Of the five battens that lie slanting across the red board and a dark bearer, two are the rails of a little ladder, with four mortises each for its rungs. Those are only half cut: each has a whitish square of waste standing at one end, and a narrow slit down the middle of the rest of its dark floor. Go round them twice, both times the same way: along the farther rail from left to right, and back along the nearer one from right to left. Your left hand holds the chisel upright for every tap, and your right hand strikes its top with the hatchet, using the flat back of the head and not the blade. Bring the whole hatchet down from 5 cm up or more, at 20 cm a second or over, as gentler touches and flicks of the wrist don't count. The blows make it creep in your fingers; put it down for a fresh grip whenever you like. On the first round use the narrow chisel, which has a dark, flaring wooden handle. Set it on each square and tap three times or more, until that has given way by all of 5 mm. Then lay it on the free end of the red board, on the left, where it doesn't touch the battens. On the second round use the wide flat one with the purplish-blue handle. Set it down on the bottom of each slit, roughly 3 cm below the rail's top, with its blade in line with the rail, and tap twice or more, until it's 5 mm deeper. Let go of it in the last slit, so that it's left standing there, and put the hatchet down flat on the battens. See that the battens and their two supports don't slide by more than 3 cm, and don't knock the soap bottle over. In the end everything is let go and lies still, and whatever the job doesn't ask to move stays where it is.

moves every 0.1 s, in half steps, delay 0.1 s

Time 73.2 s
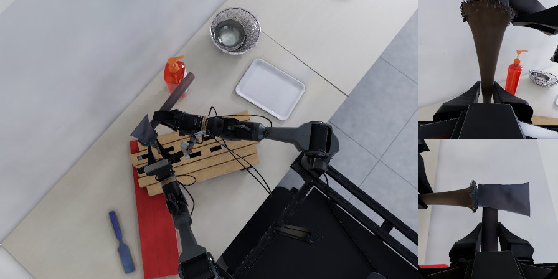C579 R459742314401501517500400504033 L452775302460507591592503540026

R496538501501500487490 L499496498
R496536501501498487490 L499496498
R496534501501498490490
R496532501501500490490
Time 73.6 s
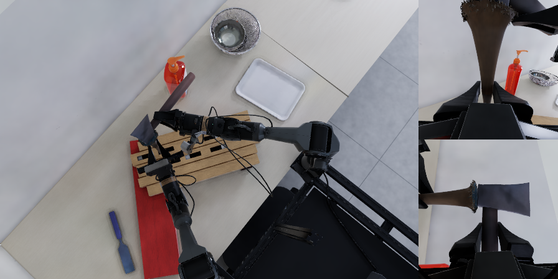C579 R459742314401501516500400504033 L452775302460507591592503540026

R497530499501500490490
R497528499501500490490
R497526499502500492490
R497524499502500492490
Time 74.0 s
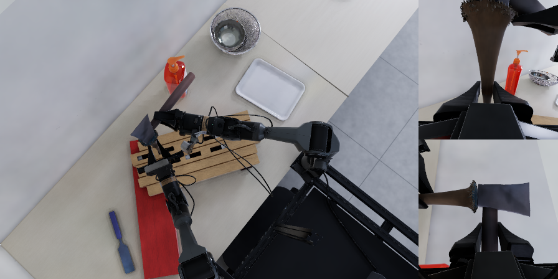C579 R459742314401501516499400504033 L452775302460507591592503540026

R497524499502500492490
R497522499502500492490
R497520499501500494490
R497520499501500494490
R497520499501500494490
R497518499
R497518499
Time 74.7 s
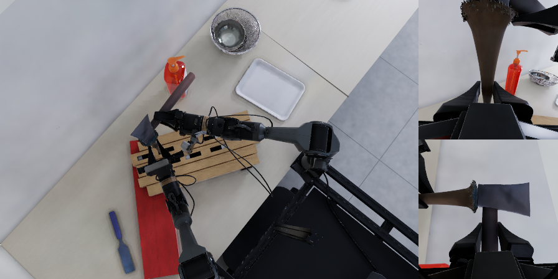C579 R459742314401501516499400504033 L452775302460507591592503540026

R497516499
R498516501
R497514499
R497514499
R498514501
R498514501
R498514501
R498514501
R498514501
R498514501
R498514501
R498514501
R498484501501500502490 L500506500
R499456503503500508490 L500510500
R501430502504500514490 L500510500
R504408502503500519490 L501508502
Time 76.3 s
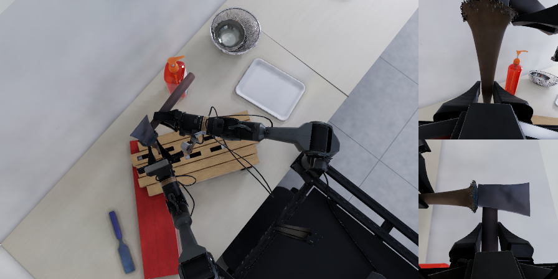C579 R459742314401503516498400504033 L452775301460506591592503540026

R507394503503500527490 L501508502
R509382503503500529490 L501508502
R511382505502500532490 L501508502
R514374503500500536490 L501508502
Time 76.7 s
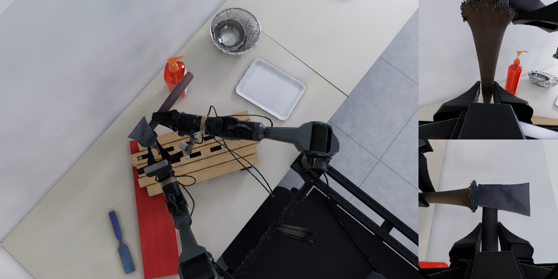C579 R458741313401506516494400501033 L452775301460506591591502540026

R517366503500500539490 L501508502
R519362504499500542490 L501506502
R519356504497500543490 L502506503
R519358504497500543490 L502506503
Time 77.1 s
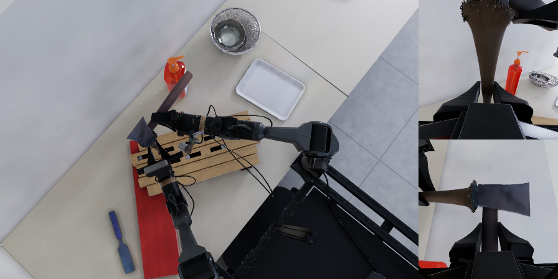C579 R458741313401507515493400500033 L452775301459506591591501541026

R522352504497500545490 L502506503
R522354504497500545490 L502506503
R524354503497500545490 L501506502
R524354503497500545490 L501506502
R524354503497500545490 L501504502
R524354503497500545490 L501504502
R524354503497500545490 L501504502
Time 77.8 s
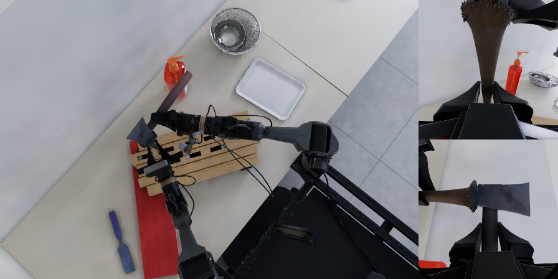C579 R458741313401508515492400499033 L451775301459505591591501541026

R524354503497500545490 L501504502
R524354503495500547490 L501504502
R524356500495500547490
R525356498496500548490 L496504498
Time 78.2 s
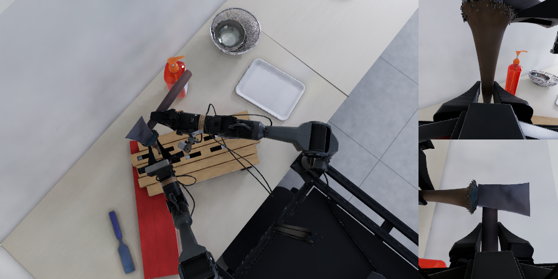C579 R457741314402509516491400498033 L452775302460505591592504540026

R525358498496500548490 L494504499
R527358497493498548490 L494504499
R527358497493498548490 L496502498
R526358495493498548490
